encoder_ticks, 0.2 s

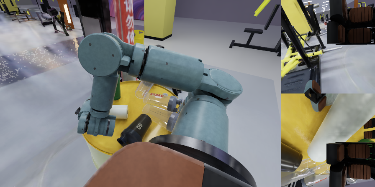R joints 17 115 -67 -89 -98 -85 -61, 431 -399 36, -53 -23 -82, -40 92 0, 107, tips -77 -55 120, -108 -176 112, -83 -188 108, -14 -82 62, 5 -92 52. L joints -81 -74 -125 78 -78 -108 -1, 362 367 -179, 83 32 -46, 31 -95 -9, 147, tips -81 47 121, -118 210 87, -92 222 82, -12 82 61, 8 92 53. Torso joints 82. Base. Head -61 38. Camera 25 -52 532, 38 -70 -61, -88 -47 0
2239,3357,1286,1032,929,1080,1351,107,-77,-55,120,-108,-176,112,-83,-188,108,-14,-82,62,5,-92,52,1130,1211,628,2933,1159,822,2037,147,-81,47,121,-118,210,87,-92,222,82,-12,82,61,8,92,53,82,0,0,2048,1349,2475

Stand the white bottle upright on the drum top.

2243,3357,1287,1031,929,1084,1350,64,-72,-65,114,-93,-150,119,-65,-154,116,-14,-81,62,5,-92,52,1130,1211,628,2933,1159,822,2037,147,-81,47,121,-118,210,87,-92,222,82,-12,83,61,8,92,53,82,0,0,2048,1349,2475
